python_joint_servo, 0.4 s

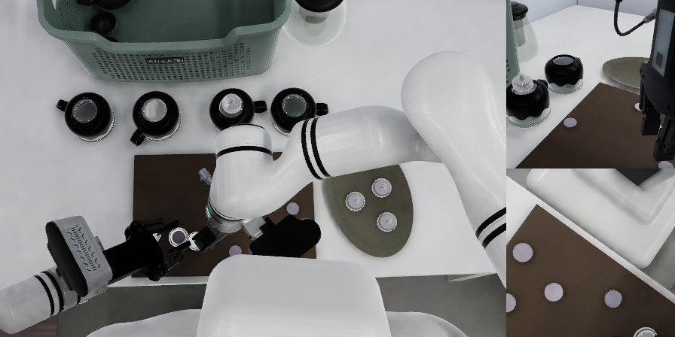R joints 91 112 -162 -71 -93 -54 55, 205 65 84, -7 13 -99, -59 80 15, 29. L joints -2 -73 162 88 161 -23 -188, 204 131 77, 39 -72 -57, -88 -48 0, 24. Camera 71 21 1014, 24 -1 -97, -4 -100 0
right.servo_j([1.596, 1.959, -2.832, -1.237, -1.619, -0.941, 0.957])
right.gripper.move(0.029)
left.servo_j([-0.036, -1.283, 2.834, 1.534, 2.807, -0.400, -3.282])
left.gripper.move(0.024)

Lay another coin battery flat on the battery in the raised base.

right.servo_j([1.585, 2.153, -2.880, -1.119, -1.782, -1.019, 0.947])
right.gripper.move(0.033)
left.gripper.move(0.017)
